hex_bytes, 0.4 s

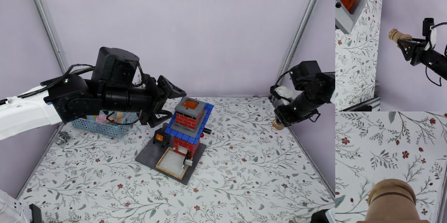R 412 468 516, 12 87 47, 93 -26 26, 48. L 16 315 408, 80 43 42, 44 -90 7, 74. Camera 678, 0 64 77, 100 1 0

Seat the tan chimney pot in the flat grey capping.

A896457347FFA9982EA13800800800800800800369
